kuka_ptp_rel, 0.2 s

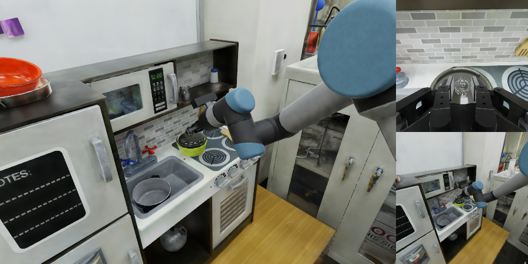R joints -196 -48 95 -186 -79 -10, 817 -37 93, 77 -1 -64, -1 -100 0, 26. Camera 239 448 523, 65 -57 -50, -68 -73 -4

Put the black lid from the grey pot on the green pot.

PTP_REL {A1 -0.02, A2 -0.19, A3 0.01, A4 0.59, A5 0.17, A6 0.16}
GRIP(46.6)
